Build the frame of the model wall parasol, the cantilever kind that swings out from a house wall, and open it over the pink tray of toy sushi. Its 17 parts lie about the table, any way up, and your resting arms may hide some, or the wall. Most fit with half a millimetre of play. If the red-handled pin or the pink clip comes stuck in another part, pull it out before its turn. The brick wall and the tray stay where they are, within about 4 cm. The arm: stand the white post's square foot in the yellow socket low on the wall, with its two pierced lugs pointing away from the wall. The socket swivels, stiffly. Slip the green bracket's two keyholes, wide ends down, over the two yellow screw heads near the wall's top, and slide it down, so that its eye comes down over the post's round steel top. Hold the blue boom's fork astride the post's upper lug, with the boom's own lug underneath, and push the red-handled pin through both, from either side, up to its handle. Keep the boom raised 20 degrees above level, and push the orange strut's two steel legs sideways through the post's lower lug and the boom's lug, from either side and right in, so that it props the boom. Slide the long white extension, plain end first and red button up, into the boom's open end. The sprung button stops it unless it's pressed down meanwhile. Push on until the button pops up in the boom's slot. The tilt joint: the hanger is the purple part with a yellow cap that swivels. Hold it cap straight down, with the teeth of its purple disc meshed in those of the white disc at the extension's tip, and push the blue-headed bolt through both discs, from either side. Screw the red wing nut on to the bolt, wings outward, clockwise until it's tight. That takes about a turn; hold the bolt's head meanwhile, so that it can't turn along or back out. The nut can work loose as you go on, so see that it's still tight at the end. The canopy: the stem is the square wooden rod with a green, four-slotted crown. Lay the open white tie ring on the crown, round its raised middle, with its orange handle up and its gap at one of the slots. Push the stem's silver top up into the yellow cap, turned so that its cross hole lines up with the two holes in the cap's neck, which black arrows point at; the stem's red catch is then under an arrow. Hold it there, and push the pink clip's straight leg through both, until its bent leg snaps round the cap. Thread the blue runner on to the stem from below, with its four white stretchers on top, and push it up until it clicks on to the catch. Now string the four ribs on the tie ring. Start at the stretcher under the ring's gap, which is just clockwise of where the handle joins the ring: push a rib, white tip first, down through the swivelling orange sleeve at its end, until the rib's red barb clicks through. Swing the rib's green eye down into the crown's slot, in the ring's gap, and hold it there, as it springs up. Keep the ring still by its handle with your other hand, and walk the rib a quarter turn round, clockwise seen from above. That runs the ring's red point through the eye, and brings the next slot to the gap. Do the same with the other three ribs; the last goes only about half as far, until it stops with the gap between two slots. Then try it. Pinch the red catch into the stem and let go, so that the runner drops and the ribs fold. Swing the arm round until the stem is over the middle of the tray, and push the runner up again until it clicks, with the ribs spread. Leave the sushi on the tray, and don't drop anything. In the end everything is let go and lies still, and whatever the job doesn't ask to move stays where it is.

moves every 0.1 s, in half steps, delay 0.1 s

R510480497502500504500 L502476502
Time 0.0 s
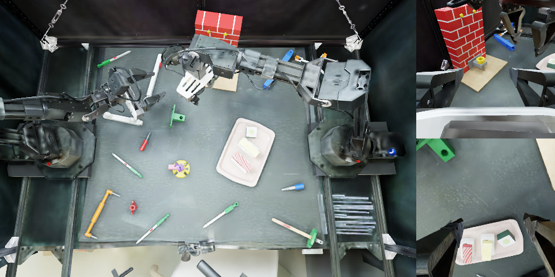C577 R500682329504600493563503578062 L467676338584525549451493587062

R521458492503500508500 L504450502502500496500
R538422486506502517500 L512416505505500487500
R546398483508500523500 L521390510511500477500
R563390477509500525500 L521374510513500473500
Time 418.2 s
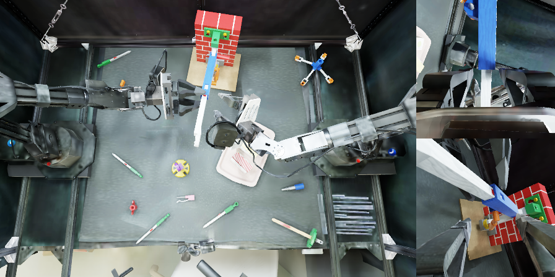C577 R510661315438539568525427564045 L502664318599510511494594466035

L498486466
L497488470
L497488472502502500500
L497488468
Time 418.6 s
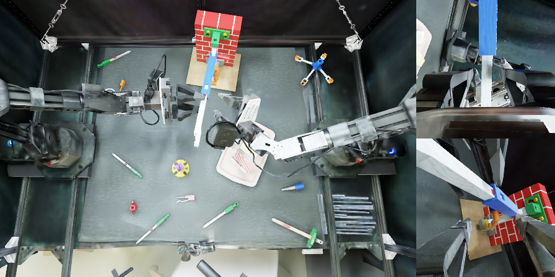C577 R510661315438539568525427564045 L501663314599511510493594467035

L499490476
L499490476
L499490476502504500500
L499488472
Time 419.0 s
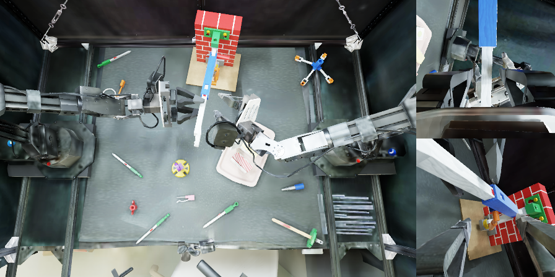C577 R510661315438539568525427564045 L501662312599511510493594467035

L499490470
L499492476
L498492482
L499494488502502500465
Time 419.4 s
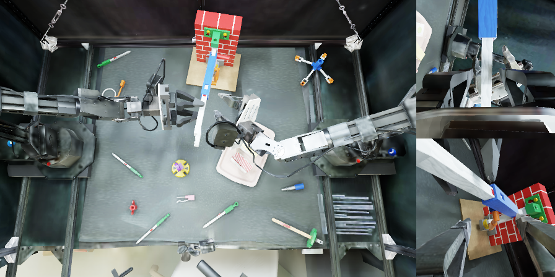C577 R510661315438539568525427564045 L501661310599512510492594467035

L499492488502502500465
L499498488502504500478
L501496490502504498487
L501496490502504498487
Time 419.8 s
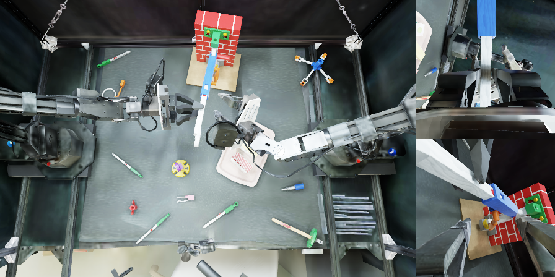C577 R510661315438539568525427564045 L501661309599512510492594468013

L501498490500504500487
L501498490
L501498492
L501496490
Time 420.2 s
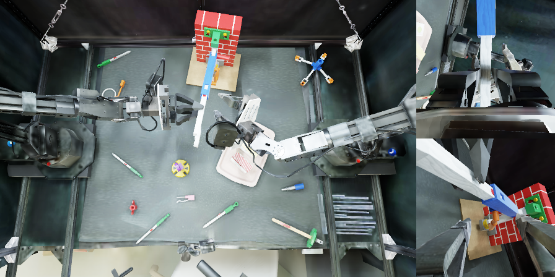C577 R510661315438539568525427564045 L501661309599512509492594468013

L501500492
L501498492
L501496492
L501498490
L501498492
L501498492
L501498492
L501498490
L501496492
L501496490
L501500492
L501500492
L501498492
L501498490
L501496492
L501498492
L501500492
L501498490
L501498490
L501498492
L501498492
L503500492
L503502492496500500490
L503506492492500497490
L504504496492500497490
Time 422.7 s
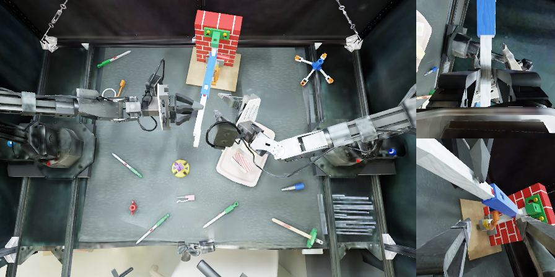C577 R510661315438539568525427564045 L501661309599511509492594466013

L506502503
L508498505498500498490
L507498509
L507502511
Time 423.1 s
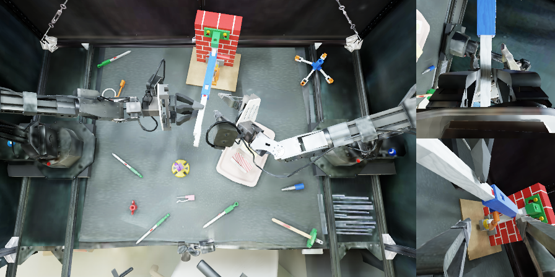C577 R510661315438539568525427564045 L501661309599510509493594466013

L506504515
L506504517
L506504519
L506508523500496502490
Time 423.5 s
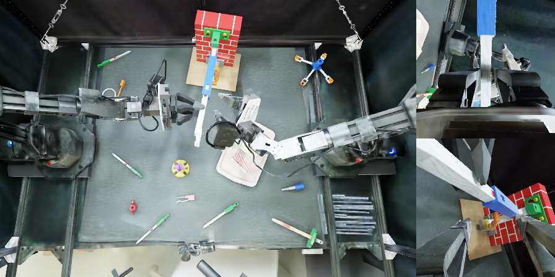C577 R510661315438539568525427564045 L502661309599509507494594466013

L505508525
L505510529
L503510532498494502490
L502508534496494502490
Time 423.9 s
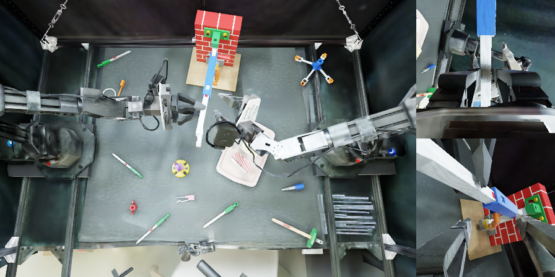C577 R510661315438539568525427564045 L502661309599509506493594467013

L502510538498494502490
L502514540498492502490
L502514542500492502490
L503514547500490502490
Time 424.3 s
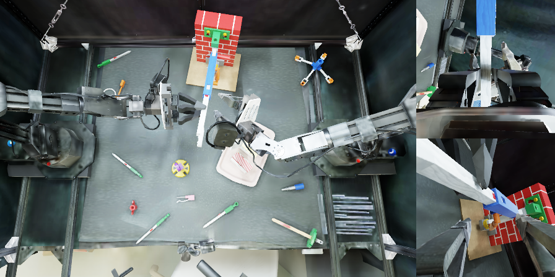C577 R510661315438539568525427564045 L503661309600508505494594467013

L500500500500500500490
L500500500
L499502506
L499502508
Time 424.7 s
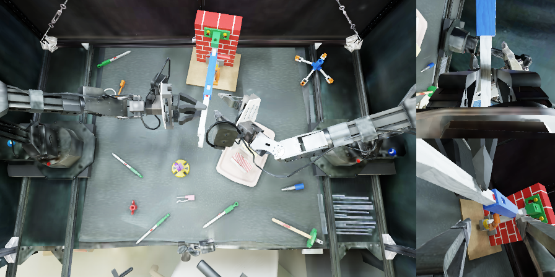C577 R510661315438539568525427564045 L503661309600508504493594467013

L499502506
L501502512496496500507
L500500518492492497500
L500500520492492497500
L500508516496494502500
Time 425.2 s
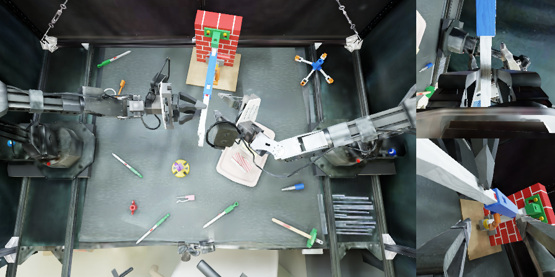C577 R510661315438539568525427564045 L503660309600507505495594466014

L501518512496496504500
L501522512497496506500
L501518512498496504500
L501514514498496504500
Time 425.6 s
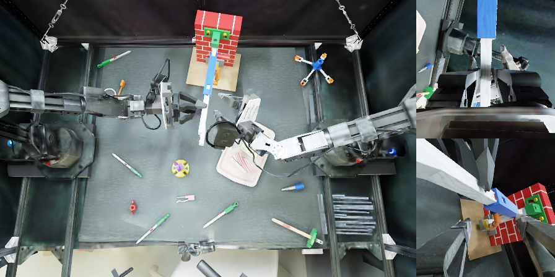C577 R510661315438539568525427564045 L503661310600508506495593465014

L502508516498494502500
L504504521498494502500
L504502519498494500500
L503504525498494500500
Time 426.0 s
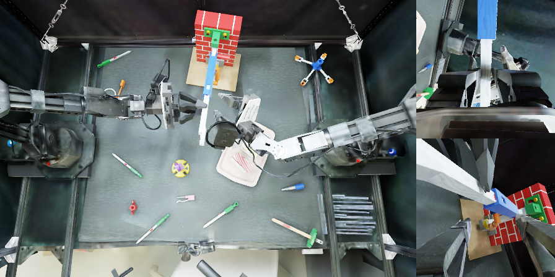C577 R510661315438539568525427564045 L503661310599508506495593464014

L503506526498492502500
L503508526498494502500
L501506532
L503508532
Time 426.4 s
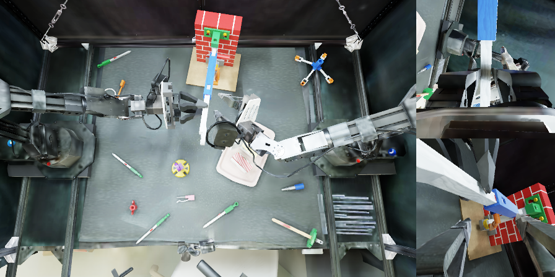C577 R510661315438539568525427564045 L504661311599508507495593464014

L502508534
L502508534
L502506536498494500500
L503508532
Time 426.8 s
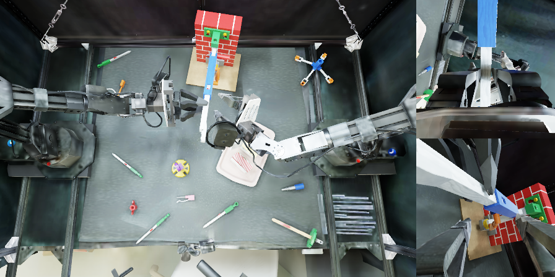C577 R510661315438539568525427564045 L504662312599508507495593465014

L502508534498494500500
L503508532498494502500
L502508534498494502500
L500508534
